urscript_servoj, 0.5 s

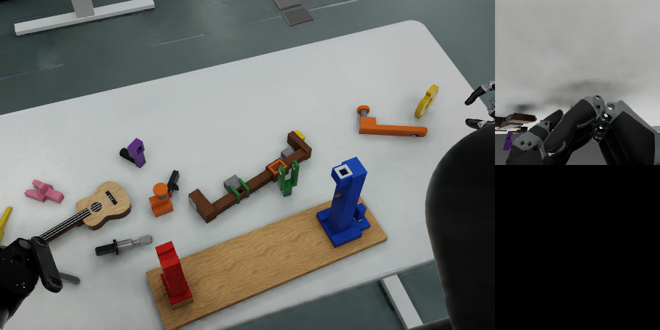R joints 18 -74 36 96 -41 -27 20, 442 -320 206, 43 90 -8, 89 -41 21, 28, tips -46 123 179, -51 174 197, -52 124 145, -72 130 134, -91 136 124. L joints -56 34 3 -45 33 24 32, 512 500 14, 64 -31 -71, 44 90 0, 34, tips 51 108 186, 55 179 196, 55 125 144, 76 130 135, 96 133 126. Camera -14 172 858, 56 -15 -82, -26 -97 0
servoj([0.3094, -1.2869, 0.6257, 1.6729, -0.7166, -0.4643, 0.3446]) # right
rq_move(177) # right
set_thumb([-0.046, 0.123, 0.179]) # right
set_index([-0.051, 0.174, 0.197]) # right
set_middle([-0.052, 0.124, 0.145]) # right
set_ring([-0.072, 0.130, 0.134]) # right
set_little([-0.091, 0.136, 0.124]) # right
servoj([-0.9800, 0.5927, 0.0450, -0.7822, 0.5768, 0.4141, 0.5616]) # left
rq_move(162) # left
set_thumb([0.051, 0.108, 0.186]) # left
set_index([0.055, 0.179, 0.196]) # left
set_middle([0.055, 0.125, 0.144]) # left
set_ring([0.076, 0.130, 0.135]) # left
set_little([0.096, 0.133, 0.126]) # left

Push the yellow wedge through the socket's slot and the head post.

rq_move(165) # right
set_thumb([-0.046, 0.123, 0.178]) # right
servoj([-0.9919, 0.5569, 0.0731, -0.7313, 0.5457, 0.4107, 0.5389]) # left
rq_move(167) # left
